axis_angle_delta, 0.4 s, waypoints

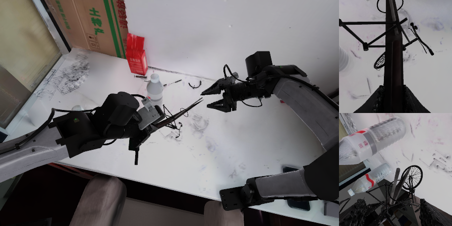R 324 -278 198, 22 77 -60, -52 -43 -74, 54. L 251 -75 172, 26 -67 -70, -93 -36 0, 20. Camera 23 -58 678, 47 -14 -87, -15 -99 7

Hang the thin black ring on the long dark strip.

right position: -1.0 -0.1 0.3; rotation: 0.19 0.75 0.64 3.2; gripper: 5.4
left position: 2.0 6.6 4.8; rotation: 0.18 0.03 -0.98 1.7; gripper: 0.0
